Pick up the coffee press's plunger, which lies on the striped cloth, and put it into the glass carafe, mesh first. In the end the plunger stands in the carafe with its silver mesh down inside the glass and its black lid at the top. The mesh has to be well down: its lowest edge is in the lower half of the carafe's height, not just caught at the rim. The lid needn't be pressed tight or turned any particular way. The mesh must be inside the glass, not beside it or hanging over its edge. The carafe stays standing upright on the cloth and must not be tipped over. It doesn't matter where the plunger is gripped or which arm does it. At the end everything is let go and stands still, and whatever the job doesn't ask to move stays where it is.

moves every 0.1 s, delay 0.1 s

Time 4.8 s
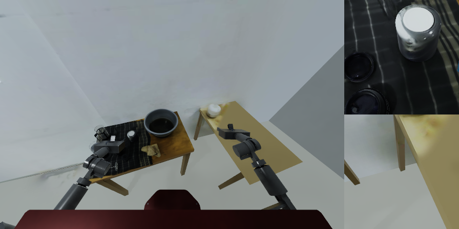C547 R593660368503566575600501496074e596623248 L404674359500565576600502498074e398626237 E500547

B517493483
B512495489
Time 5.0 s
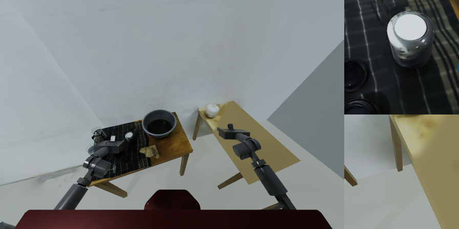C547 R594665370502566575600501497074e599628249 L404679357499565576600502500074e401631234 E500547

B508497494
hold
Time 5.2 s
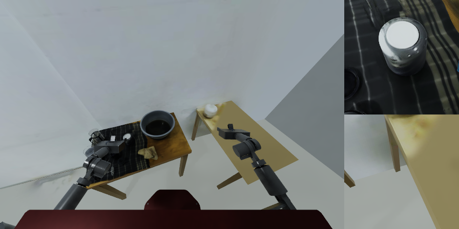C546 R593663371500566575600501499074e600625251 L404677356498565576600502501074e402629233 E500547

hold
hold
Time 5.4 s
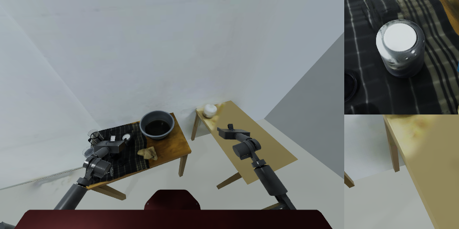C547 R594664368502566575600501497074e599627248 L405678356499565576600502500074e401630233 E500547

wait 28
L494500493499497497500
L487500486497495494500
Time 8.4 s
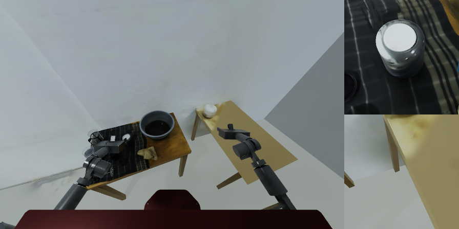C547 R594664368502566575600501497074e599627248 L404678355499565576600501501074e401630233 E500547

L478501476495491490500
L471501469493486486500
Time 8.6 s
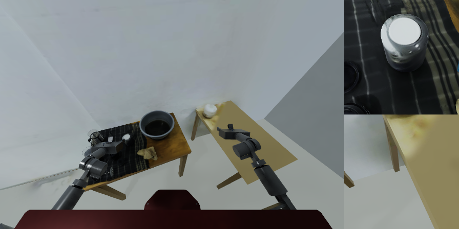C547 R594664368502566575600501497074e599627248 L401678352499567574600495506074e399630231 E500547

L467502464492484483500
L465502462491483481500
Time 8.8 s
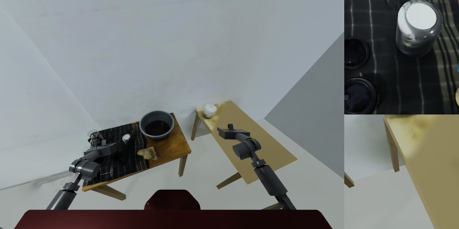C547 R594664368502566575600501497074e599627248 L394678345499571570597484518074e396629227 E500547

L465504462491483481500
L467504463491483481500
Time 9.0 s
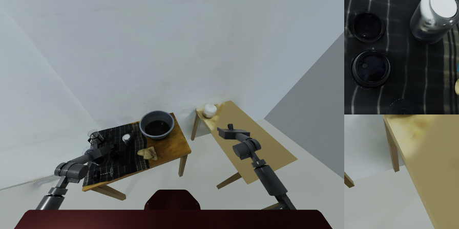C547 R594664368502566575600501497074e599627248 L386679336501576565590471532074e392627223 E500547

L468505464491482481500
L468505466491482482500
